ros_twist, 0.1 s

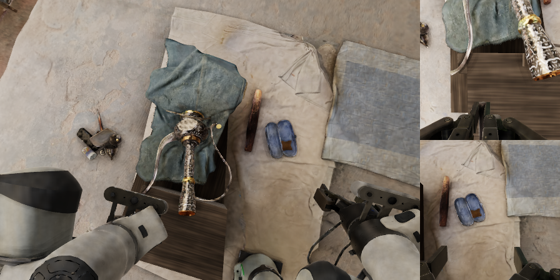R 344 -532 392, 46 -1 -89, 0 -100 2, 87. L 139 -75 395, 5 0 -100, 1 -100 0, 11. Camera 277 -207 1045, 16 5 -99, 27 -96 0

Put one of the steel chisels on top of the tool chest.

right_twist: {linear: {x: 0.000, y: 0.000, z: 0.000}, angular: {x: 0.00, y: 0.00, z: 0.00}}
right_gripper: {position: 0.088}
left_twist: {linear: {x: 0.002, y: 0.011, z: -0.001}, angular: {x: 0.00, y: 0.00, z: 0.00}}
left_gripper: {position: 0.000}
